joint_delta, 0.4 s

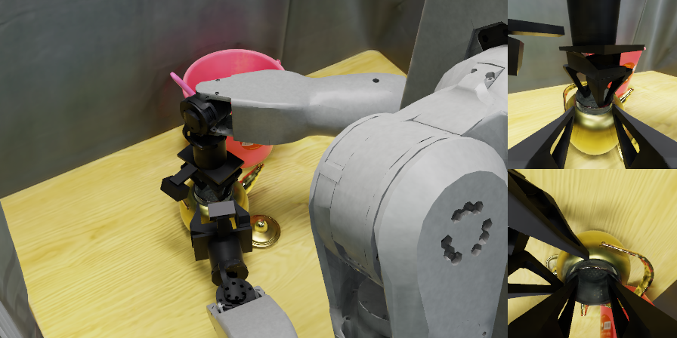R joints -36 -8 65 78 54 -41 89, 490 126 93, -1 0 -100, 96 29 -1, 45. L joints -26 9 -6 -98 4 -16 13, 452 143 97, 93 -37 -5, -37 -93 0, 59. Camera -176 465 1014, 55 -35 -76, -54 -84 0

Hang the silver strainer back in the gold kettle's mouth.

R504503502493500502491494 L500500500500500500500501
